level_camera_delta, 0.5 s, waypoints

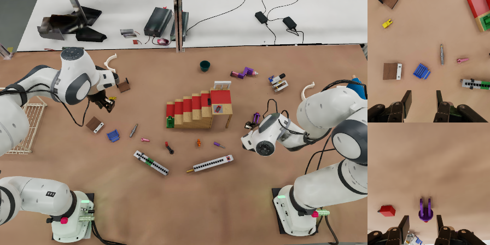R 378 1137 550, 18 73 65, -96 -1 27, 46. L -358 919 529, 0 100 0, 90 0 -43, 41. Camera 1206, -1 90 44, 100 1 0

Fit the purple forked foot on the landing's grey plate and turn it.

R502511508499502500499 L502500501500501500501
